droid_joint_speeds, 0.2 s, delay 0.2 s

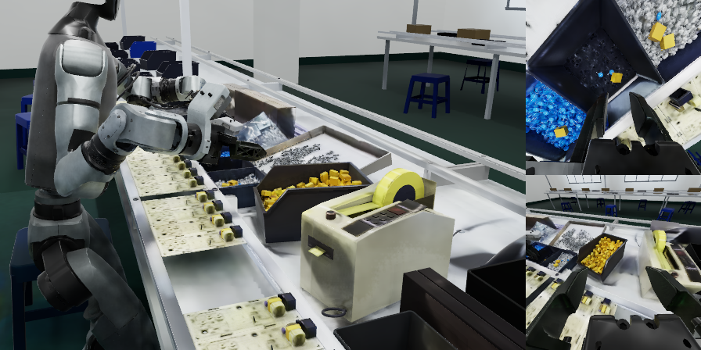R joints -8 -21 -58 -36 6 54 80, 238 -271 234, 87 40 -30, 41 -91 -4, 82. L joints -53 47 -33 6 2 80 -67, 283 185 67, 5 -24 -97, -65 -74 15, 29. Camera 20 -1056 467, 29 90 -33, 95 -31 0

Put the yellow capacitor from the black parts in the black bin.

[0.00, 0.00, 0.00, 0.00, 0.00, 0.00, 0.00, 0.00, -0.12, -0.09, -0.12, 0.22, 0.02, -0.02, -0.03, 0.64]
